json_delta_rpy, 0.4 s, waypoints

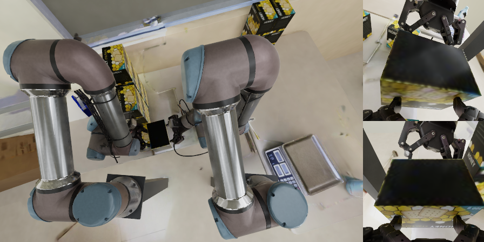R 299 111 229, -16 61 -78, 97 24 -2, 88. L 271 214 228, -10 -69 -72, -91 -22 34, 88. Camera 83 1 1175, 29 4 -96, -1 -100 -4

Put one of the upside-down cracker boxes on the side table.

{"right": {"position": {"x": 6.3, "y": -28.2, "z": 5.1}, "rotation": {"roll": 1.3, "pitch": -0.6, "yaw": -1.9}}, "left": {"position": {"x": 6.9, "y": -39.2, "z": 5.2}, "rotation": {"roll": -0.7, "pitch": -1.0, "yaw": -2.1}}}
